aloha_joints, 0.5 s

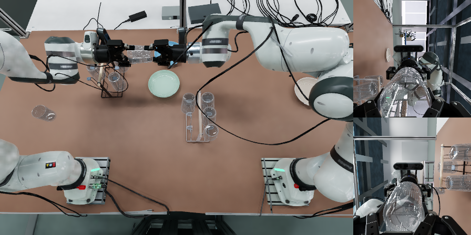R joints 32 34 16 -92 116 130 -50, 489 171 345, 2 100 0, -1 0 -100, 69. L joints 12 11 -15 -130 -88 92 50, 486 218 344, -4 -100 -1, 1 -1 100, 79. Camera -10 29 936, 32 2 -95, 0 -100 -2
[0.204, 0.188, -0.264, -2.267, -1.539, 1.611, 0.871, 0.89, 0.556, 0.598, 0.281, -1.614, 2.022, 2.277, -0.873, 0.77]

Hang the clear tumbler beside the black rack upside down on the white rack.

[0.204, 0.188, -0.264, -2.267, -1.539, 1.611, 0.871, 1.00, 0.552, 0.591, 0.281, -1.626, 2.014, 2.268, -0.869, 0.32]
